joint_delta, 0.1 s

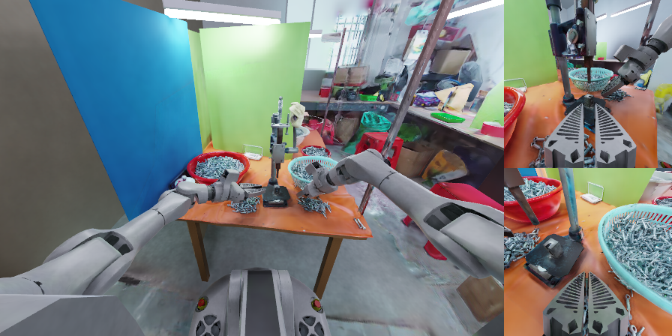R joints -43 -34 -35 -74 32 -55 18, 475 -199 29, 56 30 -77, 47 -88 0, 6. L joints 51 24 34 -58 -25 2 -44, 445 -10 88, 50 -81 -30, -85 -53 0, 25. Base. Camera -241 23 594, 87 1 -50, 1 -100 0

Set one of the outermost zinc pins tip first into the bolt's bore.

R493474497446506487522497 L500500500500500500500501 B500500500
